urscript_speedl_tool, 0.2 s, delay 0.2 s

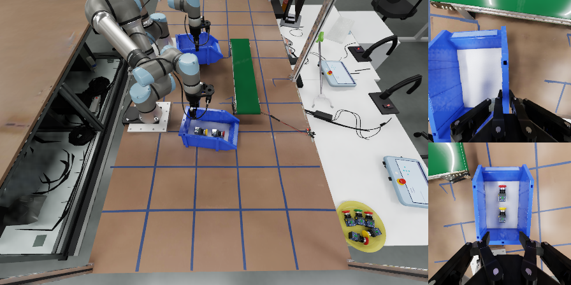R -95 790 625, 0 100 0, -14 0 -99, 70. L -118 833 1222, 0 100 0, 15 0 -99, 17. Camera 1016, 0 87 49, 100 0 0

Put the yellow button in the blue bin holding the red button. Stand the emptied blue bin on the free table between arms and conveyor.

speedl(in_tool([0.000, 0.000, 0.000, 0.00, 0.00, 0.00]), a=5) # right
rq_move(52) # right
speedl(in_tool([-0.025, 0.239, 0.037, 0.00, 0.00, 0.00]), a=5) # left
rq_move(255) # left
